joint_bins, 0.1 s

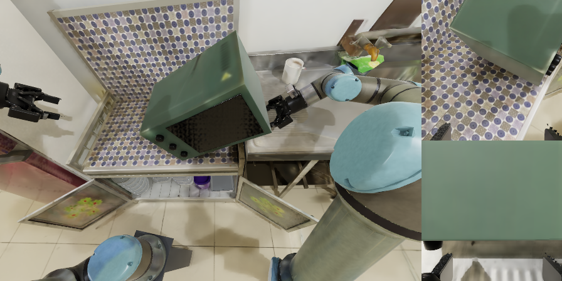R joints 80 -64 89 -86 -44 56, 585 -79 177, -21 77 -60, 97 22 -5, 88. L joints 134 -92 90 -87 -128 -86, 361 613 395, 41 -46 -79, -74 -67 1, 88. Camera 71 1 752, 54 19 -82, 19 -98 -9

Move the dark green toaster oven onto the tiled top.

128 128 128 128 128 128 255 128 128 128 129 128 128 255
